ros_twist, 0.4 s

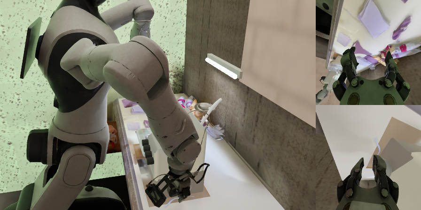R 255 -385 57, 4 13 -99, -26 96 11, 26. L 316 420 177, 7 -9 -99, 79 61 0, 82. Camera 2 -1020 713, 25 88 -41, 96 -27 0

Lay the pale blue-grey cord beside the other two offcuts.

right_twist: {linear: {x: -0.092, y: 0.033, z: -0.011}, angular: {x: -0.08, y: -0.03, z: 0.94}}
right_gripper: {position: 0.025}
left_twist: {linear: {x: 0.000, y: 0.000, z: 0.000}, angular: {x: 0.00, y: 0.00, z: 0.00}}
left_gripper: {position: 0.082}
